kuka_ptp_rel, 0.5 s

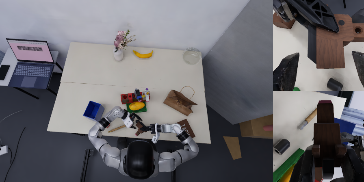R joints -35 -63 38 -18 -45 -53 7, 183 -14 114, -3 90 -43, -21 42 88, 26. L joints -51 55 -49 1 -29 -23 -71, 207 18 124, -32 -80 -50, -72 55 -42, 63. Camera 66 27 1124, 35 2 -93, 8 -100 1

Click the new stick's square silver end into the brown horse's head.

R: GRIP(0.0)
L: PTP_REL {A1 35.87, A2 28.48, A3 4.93, A4 -9.72, A5 -12.52, A6 -8.65, A7 21.80}
L: GRIP(64.4)
